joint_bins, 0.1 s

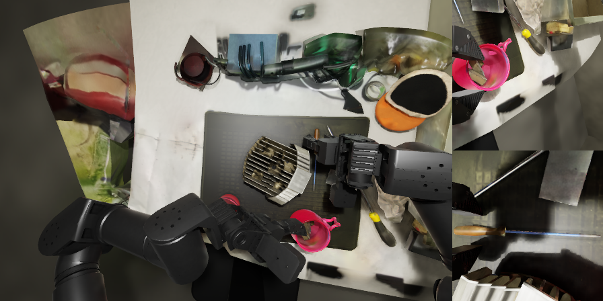R joints -57 -32 60 -76 52 -59 75, 500 -127 22, 23 3 -97, -14 99 0, 43. L joints -52 43 -61 -138 37 59 -46, 229 -73 168, -23 -67 -70, -95 32 1, 43. Camera 453 75 713, -5 11 -99, 15 -98 -12

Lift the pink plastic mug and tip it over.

128 128 128 128 127 128 128 103 126 128 125 128 126 126 124 104
